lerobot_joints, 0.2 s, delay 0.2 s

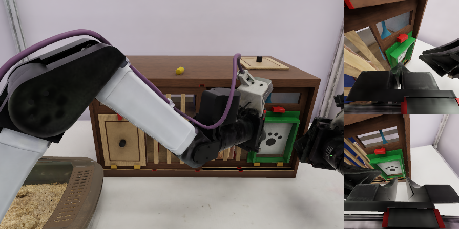R joints 3 65 9 52 3 8, 336 -295 144, 100 0 -6, -1 -99 -14, 26. L joints -55 127 81 42 -5 -1, 374 -204 149, 64 -77 -8, -77 -64 0, 0. Camera -145 6 425, 92 2 -40, 2 -100 0
{"right_j1.pos": 3.2, "right_j2.pos": 65.3, "right_j3.pos": 8.6, "right_j4.pos": 52.5, "right_j5.pos": 2.9, "right_j6.pos": 8.5, "right_grip.pos": 30, "left_j1.pos": -55.2, "left_j2.pos": 127.2, "left_j3.pos": 81.0, "left_j4.pos": 41.5, "left_j5.pos": -5.2, "left_j6.pos": -0.7, "left_grip.pos": 0}

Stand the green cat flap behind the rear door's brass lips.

{"right_j1.pos": 2.0, "right_j2.pos": 59.1, "right_j3.pos": 7.5, "right_j4.pos": 47.3, "right_j5.pos": -0.6, "right_j6.pos": 31.6, "right_grip.pos": 30, "left_j1.pos": -55.3, "left_j2.pos": 127.2, "left_j3.pos": 81.0, "left_j4.pos": 41.4, "left_j5.pos": -6.4, "left_j6.pos": -0.6, "left_grip.pos": 0}
